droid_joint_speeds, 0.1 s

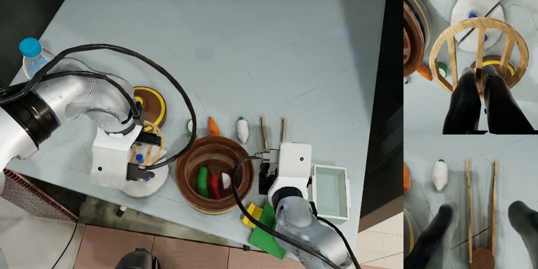R joints -17 -42 23 -17 62 38 -38, 351 -147 57, 85 5 -53, 5 -100 0, 43. L joints -99 47 -94 27 8 -58 -60, 322 102 145, 15 -1 -99, 6 100 0, 4. Camera 88 -32 681, 43 5 -90, 11 -99 0

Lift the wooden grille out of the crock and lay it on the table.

[0.00, 0.00, 0.00, 0.02, 0.00, 0.00, 0.01, 0.39, 0.34, 0.24, 0.34, 0.27, 0.18, -0.27, -0.05, 1.00]
